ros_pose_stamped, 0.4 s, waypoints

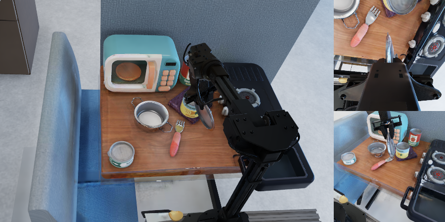R 299 -3 165, -4 -29 -96, 36 -90 26, 11. Camera -210 242 743, 63 -19 -76, -10 -98 17
pose: {position: {x: 0.2988, y: -0.0026, z: 0.1650}, orientation: {x: 0.973, y: 0.179, z: -0.048, w: 0.141}}
gripper: {position: 0.0108}

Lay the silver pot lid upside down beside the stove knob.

pose: {position: {x: 0.2882, y: -0.0063, z: 0.1498}, orientation: {x: 0.809, y: 0.516, z: -0.141, w: 0.245}}
gripper: {position: 0.0000}
